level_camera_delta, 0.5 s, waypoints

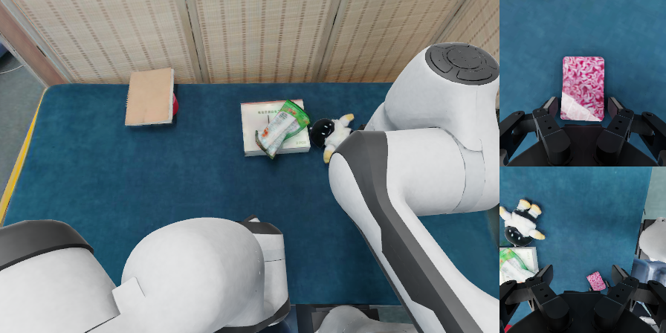R 211 573 203, 1 100 -2, 6 -2 -100, 85. L 0 858 107, 30 94 18, 49 1 -87, 73. Camera 871, -1 93 37, 100 2 0

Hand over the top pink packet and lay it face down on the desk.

L502483499500500500501
